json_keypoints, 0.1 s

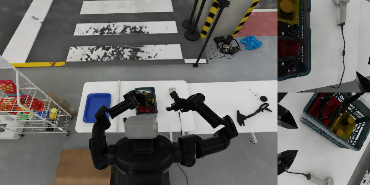R 425 -257 251, 36 23 -90, 55 -84 0, 51. L 470 -110 168, 1 -56 -83, -100 -1 0, 33. Camera -107 9 1489, 49 0 -87, -4 -100 -2
{"right": {"points": [382.1, -285.3, 359.2, 405.7, -227.2, 250.8, 444.7, -287.0, 250.7]}, "left": {"points": [469.2, -43.5, 267.6, 443.6, -110.7, 167.9, 496.6, -110.0, 167.9]}}

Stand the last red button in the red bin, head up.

{"right": {"points": [381.0, -285.5, 357.1, 404.0, -227.3, 248.6, 443.3, -287.7, 248.4]}, "left": {"points": [469.8, -45.2, 257.0, 452.9, -112.6, 157.6, 488.2, -112.2, 157.6]}}
